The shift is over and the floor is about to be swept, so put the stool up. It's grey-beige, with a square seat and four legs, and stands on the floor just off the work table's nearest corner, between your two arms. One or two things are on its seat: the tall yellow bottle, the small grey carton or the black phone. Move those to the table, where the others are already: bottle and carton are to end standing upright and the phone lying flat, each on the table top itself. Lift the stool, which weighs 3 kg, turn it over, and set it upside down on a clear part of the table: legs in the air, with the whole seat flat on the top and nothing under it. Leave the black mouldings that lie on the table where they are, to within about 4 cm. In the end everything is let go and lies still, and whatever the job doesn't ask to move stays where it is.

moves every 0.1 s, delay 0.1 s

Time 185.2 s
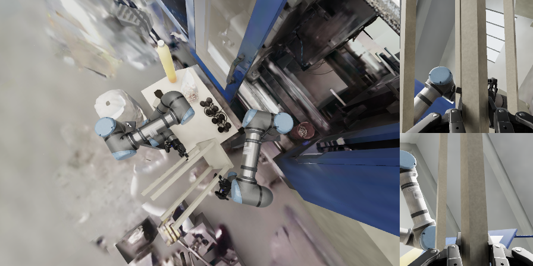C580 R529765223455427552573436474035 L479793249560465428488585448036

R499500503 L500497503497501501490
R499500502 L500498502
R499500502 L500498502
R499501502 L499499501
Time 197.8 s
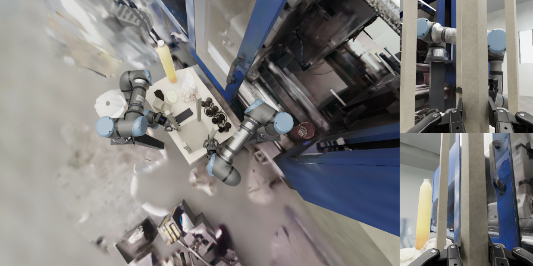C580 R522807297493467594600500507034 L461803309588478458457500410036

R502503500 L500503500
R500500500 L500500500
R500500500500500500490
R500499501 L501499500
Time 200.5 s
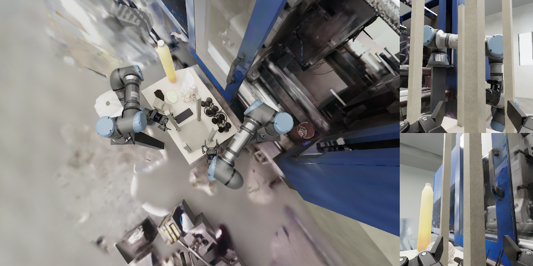C580 R522798285493467594600500507088 L450794314588477458457500410088

R502486479 L481488508
R501493490 L491494504
R501496495 L496497502
R501498498 L498499501
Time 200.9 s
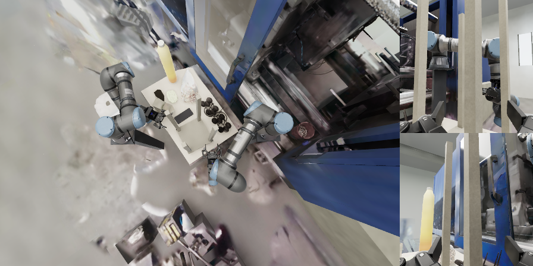C580 R523795280493467594600500507088 L445791316588478458457500410088

hold
hold
hold
hold
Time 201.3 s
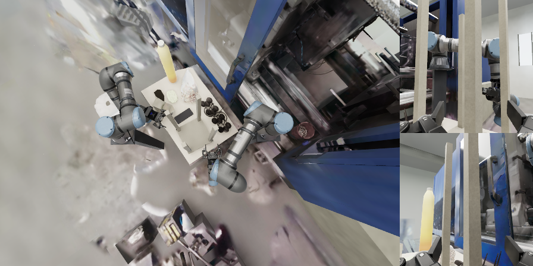C580 R523795280493467594600499507088 L445791316588478458457500410088

hold
hold
hold
hold
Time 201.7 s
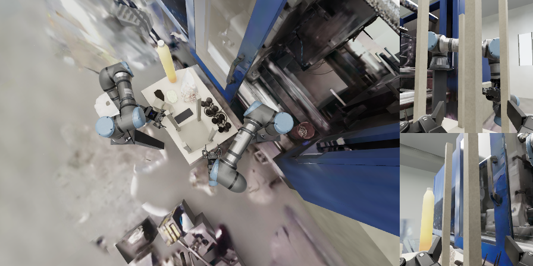C580 R523795280493467594600499507088 L445791316588478458457499410088

hold
hold
hold
hold
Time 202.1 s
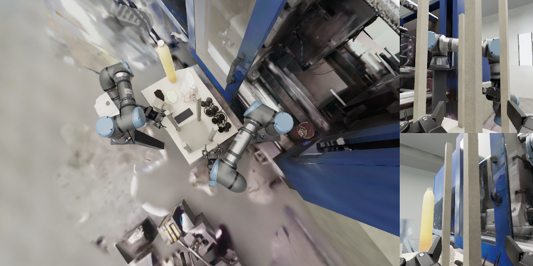C580 R523795280493467594600500507088 L445791316588478458457500410088

hold
hold
hold
hold
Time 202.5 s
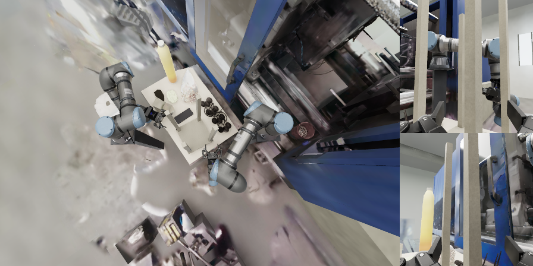C580 R523795280493467594600500507088 L445791316588478458457500410088

done
